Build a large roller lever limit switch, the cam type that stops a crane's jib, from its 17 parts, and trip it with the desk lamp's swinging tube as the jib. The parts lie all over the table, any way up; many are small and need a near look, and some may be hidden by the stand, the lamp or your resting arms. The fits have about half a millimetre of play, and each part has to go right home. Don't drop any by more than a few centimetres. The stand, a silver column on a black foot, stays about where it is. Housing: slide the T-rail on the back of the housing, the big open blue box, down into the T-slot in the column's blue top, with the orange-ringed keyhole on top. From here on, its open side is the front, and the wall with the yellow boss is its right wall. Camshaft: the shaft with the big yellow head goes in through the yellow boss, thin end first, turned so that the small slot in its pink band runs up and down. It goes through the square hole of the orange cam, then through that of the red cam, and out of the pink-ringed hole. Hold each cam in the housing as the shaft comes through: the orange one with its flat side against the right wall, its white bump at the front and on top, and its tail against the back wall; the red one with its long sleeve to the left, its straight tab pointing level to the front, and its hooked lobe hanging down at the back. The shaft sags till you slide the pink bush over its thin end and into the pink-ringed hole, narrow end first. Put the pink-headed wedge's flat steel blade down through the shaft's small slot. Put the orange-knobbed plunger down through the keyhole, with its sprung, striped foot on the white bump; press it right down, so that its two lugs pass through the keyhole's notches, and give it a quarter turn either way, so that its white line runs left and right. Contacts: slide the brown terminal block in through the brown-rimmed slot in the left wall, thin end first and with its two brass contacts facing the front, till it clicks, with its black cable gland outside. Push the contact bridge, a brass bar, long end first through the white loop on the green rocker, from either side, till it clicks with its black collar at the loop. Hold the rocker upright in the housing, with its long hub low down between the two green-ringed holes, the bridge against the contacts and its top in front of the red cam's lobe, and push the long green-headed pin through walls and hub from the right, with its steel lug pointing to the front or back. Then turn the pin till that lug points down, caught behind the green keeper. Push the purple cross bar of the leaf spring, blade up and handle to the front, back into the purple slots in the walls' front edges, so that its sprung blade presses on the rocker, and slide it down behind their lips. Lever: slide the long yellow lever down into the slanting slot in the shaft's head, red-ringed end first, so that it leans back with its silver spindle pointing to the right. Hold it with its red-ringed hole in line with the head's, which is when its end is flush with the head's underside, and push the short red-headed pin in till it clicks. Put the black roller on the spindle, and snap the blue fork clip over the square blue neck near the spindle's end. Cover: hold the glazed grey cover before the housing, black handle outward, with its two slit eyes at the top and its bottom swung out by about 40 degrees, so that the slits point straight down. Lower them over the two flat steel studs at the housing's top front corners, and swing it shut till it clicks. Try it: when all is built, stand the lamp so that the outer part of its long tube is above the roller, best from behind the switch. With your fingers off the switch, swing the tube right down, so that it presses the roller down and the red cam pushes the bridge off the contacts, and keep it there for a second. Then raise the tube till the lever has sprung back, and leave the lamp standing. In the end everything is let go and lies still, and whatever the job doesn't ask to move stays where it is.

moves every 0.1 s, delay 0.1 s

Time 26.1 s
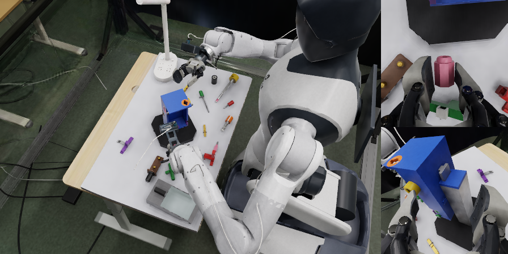C557 R491749459440513421426529561070e604763515 L483796414482576563594494534026e535737308

L476497490496498501490
L473498485490499500490
L468496483488498500490
L466500492493496500490
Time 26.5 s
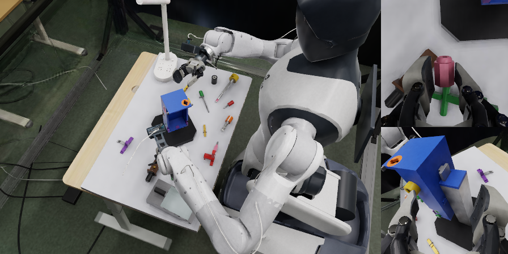C557 R491749459440513421426529561070e604763515 L472795407480582553593498538026e531737311

L465505500497495500490e489512521
L467508501498494499490e491513522
L476505501499495499490
L484506506499495500490
